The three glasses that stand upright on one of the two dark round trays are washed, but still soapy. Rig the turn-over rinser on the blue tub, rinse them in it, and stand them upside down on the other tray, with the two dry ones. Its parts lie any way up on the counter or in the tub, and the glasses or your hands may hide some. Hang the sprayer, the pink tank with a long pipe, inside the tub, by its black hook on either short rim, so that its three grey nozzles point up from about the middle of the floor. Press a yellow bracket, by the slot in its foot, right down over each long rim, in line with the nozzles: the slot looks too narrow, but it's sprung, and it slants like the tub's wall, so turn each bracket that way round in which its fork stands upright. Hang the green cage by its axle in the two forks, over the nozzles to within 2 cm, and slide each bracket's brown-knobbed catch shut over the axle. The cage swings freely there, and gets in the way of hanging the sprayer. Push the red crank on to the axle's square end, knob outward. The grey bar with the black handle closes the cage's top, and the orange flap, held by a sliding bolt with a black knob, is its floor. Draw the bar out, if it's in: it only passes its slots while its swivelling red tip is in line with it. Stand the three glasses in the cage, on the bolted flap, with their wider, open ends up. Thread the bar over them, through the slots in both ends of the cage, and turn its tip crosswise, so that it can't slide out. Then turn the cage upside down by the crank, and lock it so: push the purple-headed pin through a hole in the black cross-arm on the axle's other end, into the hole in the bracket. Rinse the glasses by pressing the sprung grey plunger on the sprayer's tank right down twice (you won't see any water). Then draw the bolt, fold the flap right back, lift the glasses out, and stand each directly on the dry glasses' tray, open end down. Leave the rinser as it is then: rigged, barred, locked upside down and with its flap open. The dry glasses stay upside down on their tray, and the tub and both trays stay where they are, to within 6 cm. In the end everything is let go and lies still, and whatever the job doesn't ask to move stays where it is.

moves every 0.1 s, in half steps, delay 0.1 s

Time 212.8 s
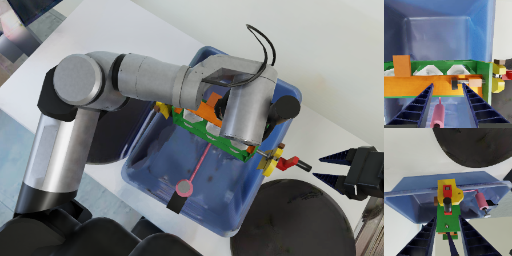C574 R578669271454586521449493414039e588623198 L531672301513597522586500449053e460608299

L480506513e477486505
L463504520e463484509
L464504522
L474504516
L492506502
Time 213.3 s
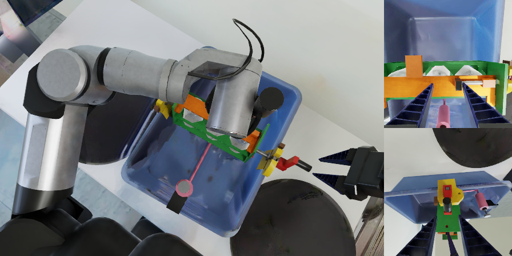C574 R578669271454586521449493414039e588623198 L526672305514597522586499450053e455607301

L506506494
L507500493
L504496495
L501472497
L500446500
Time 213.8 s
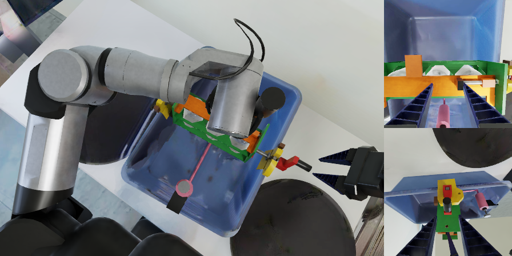C574 R578669271454586521449493414039e588623198 L526671304512597522586500450054e455606301

L504460500
L504486500
hold
hold
L501484497500500500460
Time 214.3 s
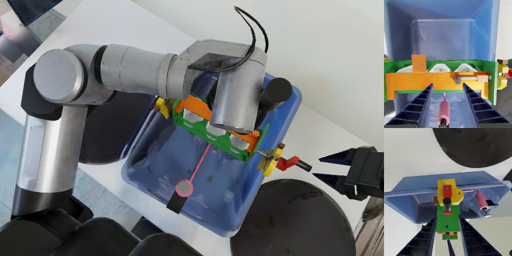C574 R578669271454586521449493414039e588623198 L526666305513597522587500450054e455604299

L501470497500500500460
L503476498502500499461
L502490499502500499480
hold
hold
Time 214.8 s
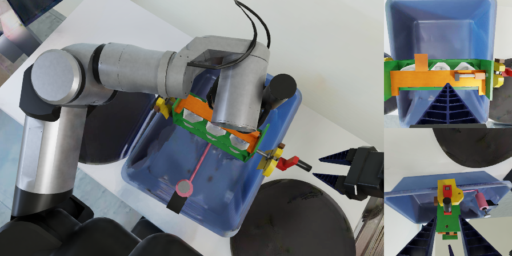C574 R578669271454586521449493414039e588623198 L526662304512597523587501450000e455602299

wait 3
L498502501495494499500e495502503
L487510506482476494500e483508510
L476516515468452489500e464514517
L469520519455434488500e451518523
L467518527445420487500e441522522
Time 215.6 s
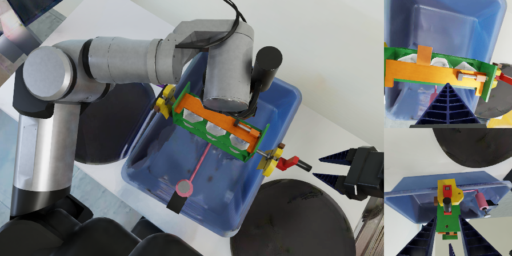C574 R578669271454586521449493414039e588623198 L522664305515599505597486481000e448605301

L465510538441408487500e431526521
L466500549441404487500e426526517
L469492556442406486500e426522513
L470488563446412488500e431520507
L470486563454424490500e443516502
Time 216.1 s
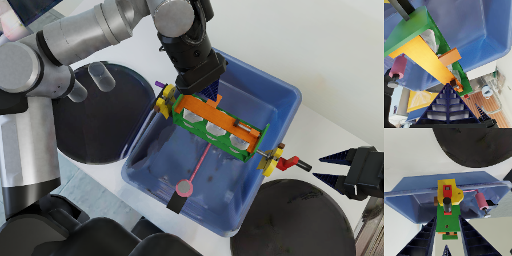C574 R578669271454586521449493414039e588623198 L515662315536590475577487562000e433609305

L474486553464442491500e455510499
L482492536478466495500e474506500
L493502516493488500500e493504500
L499504503
hold
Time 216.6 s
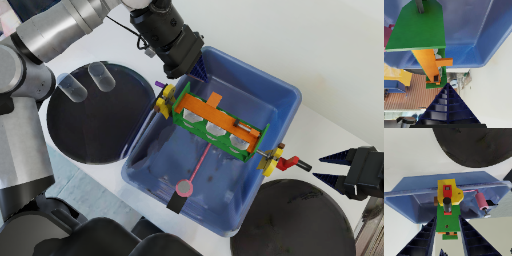C574 R578669271454586521449493414039e588623198 L511660324550582471550500587000e424612306

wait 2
L501534502e497512502
L501590502e490532506
L495606499e488538507
L492560495e492520502
L499514498
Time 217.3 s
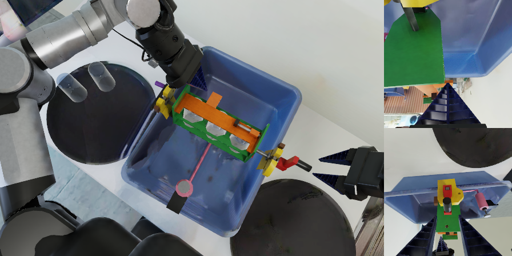C574 R578669271454586521449493414039e588623198 L511674325550582471550500587000e423617306

hold
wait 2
L510518494
L520534487
L517538485
L514530489
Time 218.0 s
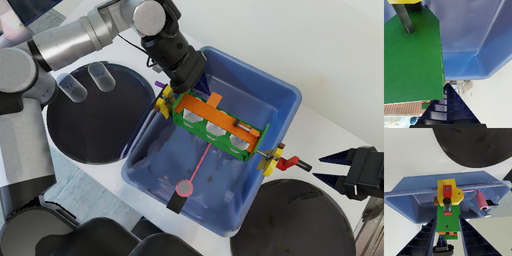C574 R578669271454586521449493414039e588623198 L514679323550582471550500587000e423618307

L507504493
L501484495
L499458494
L499444491
L499438479
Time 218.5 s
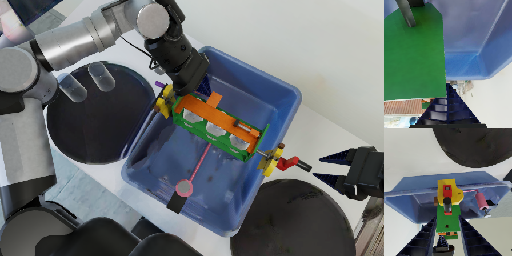C574 R578669271454586521449493414039e588623198 L514676321549582471550501587000e424617307

L496442467
L490448457
L487454452
L483460449
L482462448
